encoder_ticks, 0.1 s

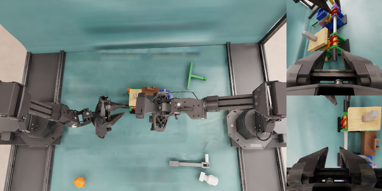R joints -3 9 21 -2 36 2, 33 -22 106, 6 41 -91, 100 -8 3, 25. L joints -2 6 65 -24 -51 55, 56 100 80, 29 -88 -38, -75 4 -66, 33. Camera -159 -6 1039, 28 2 -96, 1 -100 -1
2014,2145,2288,2022,2455,2075,25,2026,2119,2789,1773,1465,2671,33

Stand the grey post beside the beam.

2149,2118,2373,1871,2449,2322,24,2026,2119,2789,1773,1465,2671,33
